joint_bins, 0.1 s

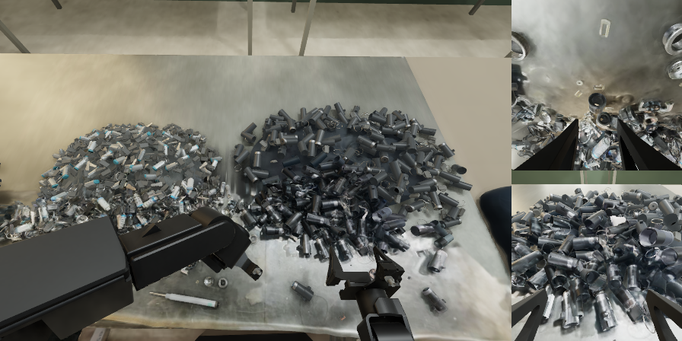R joints 5 4 -1 -105 -5 -1 32, 437 -226 97, 93 0 -38, -1 -100 0, 99. L joints 73 -13 -107 68 35 -58 -58, 471 94 50, 21 26 -94, -79 62 0, 39. Camera 361 13 646, 46 -3 -89, -1 -100 2

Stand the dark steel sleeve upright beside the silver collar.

128 128 128 128 128 128 128 253 128 128 128 128 128 128 128 102
